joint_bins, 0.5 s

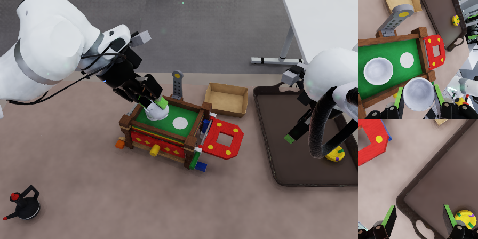R joints -24 -24 25 -140 26 122 -58, 455 -352 153, 9 19 -98, 71 -70 -7, 82. L joints -24 -3 -4 -118 -44 125 22, 477 23 221, -5 -62 -78, -40 -70 59, 53. Camera 12 -52 743, 63 2 -78, 3 -100 0

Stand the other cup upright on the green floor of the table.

115 146 125 131 106 136 119 238 122 132 119 132 159 147 125 40
